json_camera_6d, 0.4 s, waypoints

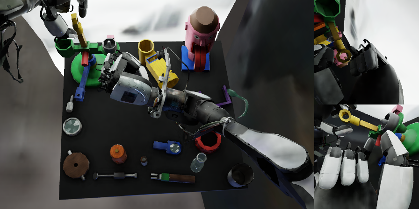R -102 -119 813, -52 -42 75, 84 -8 53, 20, tips 42 89 60, 44 44 65, 24 70 -1, 38 69 -17, 50 68 -32. L -191 -193 762, 53 47 71, 30 -88 36, 42, tips 22 -101 77, 22 -31 79, 20 -72 15, 37 -71 4, 53 -69 -8. Camera 854, 0 -37 -93
{"right": {"position": [-0.102, -0.119, 0.813], "rotation": [0.163, -0.904, -0.396, 0.841, -0.082, 0.534], "gripper": 0.020, "thumb": [0.042, 0.089, 0.060], "index": [0.044, 0.044, 0.065], "middle": [0.024, 0.070, -0.001], "ring": [0.038, 0.069, -0.017], "little": [0.050, 0.068, -0.032]}, "left": {"position": [-0.191, -0.193, 0.762], "rotation": [-0.795, -0.020, 0.606, 0.298, -0.883, 0.362], "gripper": 0.042, "thumb": [0.022, -0.101, 0.077], "index": [0.022, -0.031, 0.079], "middle": [0.020, -0.072, 0.015], "ring": [0.037, -0.071, 0.004], "little": [0.053, -0.069, -0.008]}}

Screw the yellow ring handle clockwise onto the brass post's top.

{"right": {"position": [-0.100, -0.120, 0.813], "rotation": [0.162, -0.905, -0.393, 0.838, -0.084, 0.539], "gripper": 0.025, "thumb": [0.042, 0.089, 0.060], "index": [0.044, 0.045, 0.065], "middle": [0.024, 0.070, -0.001], "ring": [0.038, 0.069, -0.017], "little": [0.050, 0.068, -0.032]}, "left": {"position": [-0.202, -0.193, 0.759], "rotation": [-0.859, 0.100, 0.503, 0.105, -0.926, 0.363], "gripper": 0.050, "thumb": [0.022, -0.101, 0.077], "index": [0.022, -0.031, 0.079], "middle": [0.020, -0.072, 0.015], "ring": [0.037, -0.071, 0.004], "little": [0.053, -0.069, -0.008]}}
